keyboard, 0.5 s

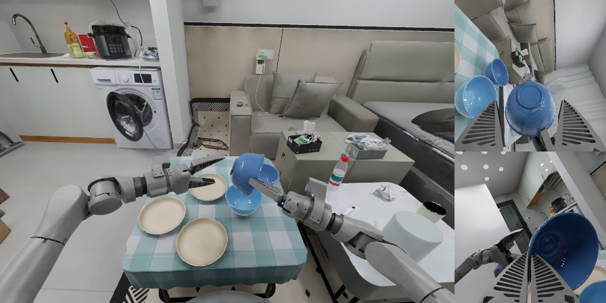R 94 416 456, -86 -15 49, 37 47 80, 2. L -30 413 512, 84 17 52, 27 -95 -12, 119. Base. Camera 713, 1 55 84, 100 -2 0

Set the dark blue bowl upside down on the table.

R> r1 x2 L> d21 f2 w15 e1 x25
